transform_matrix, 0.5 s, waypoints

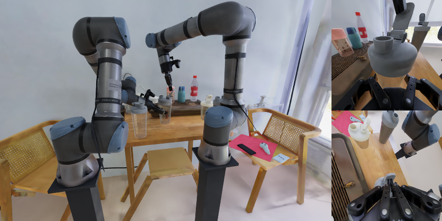R 409 -180 243, -37 -13 -92, -87 38 30, 6. L 416 -139 86, 18 -88 -45, -98 -20 -1, 78. Camera -571 49 455, 92 -18 -34, -20 -98 0
right matrix: -0.307 -0.875 -0.374 0.409 -0.915 0.379 -0.135 -0.180 0.260 0.301 -0.917 0.243; gripper: 0.006
left matrix: 0.085 -0.980 0.182 0.416 -0.440 -0.201 -0.875 -0.139 0.894 -0.006 -0.449 0.086; gripper: 0.078

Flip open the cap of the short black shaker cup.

right matrix: -0.276 -0.888 -0.368 0.414 -0.931 0.342 -0.126 -0.156 0.238 0.307 -0.921 0.270; gripper: 0.021
left matrix: 0.073 -0.979 0.188 0.415 -0.455 -0.200 -0.868 -0.095 0.887 -0.022 -0.461 0.107; gripper: 0.088
